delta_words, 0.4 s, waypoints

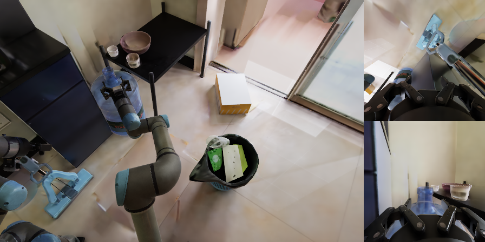R -369 837 812, -45 0 89, 89 0 45, 87. L -620 856 428, 1 89 45, -100 0 3, 88. Camera 1278, 0 83 55, 100 0 0

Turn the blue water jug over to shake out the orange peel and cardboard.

R left 12 down 5 away 18 tipaway 0
